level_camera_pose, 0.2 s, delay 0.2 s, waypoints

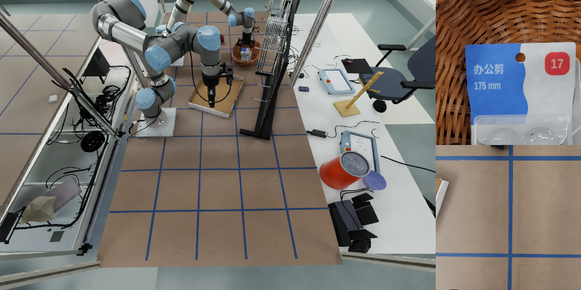R -35 640 608, 0 100 0, 2 0 -100, 88. L 236 957 1501, 3 100 4, 97 -2 -24, 87. Camera 997, -1 87 48, 100 1 0
R491660402500600500502500400088 L559739625503600504597498476087

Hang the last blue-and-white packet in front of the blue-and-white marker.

R491660402500600501502501400088 L559741625503600503597498476087
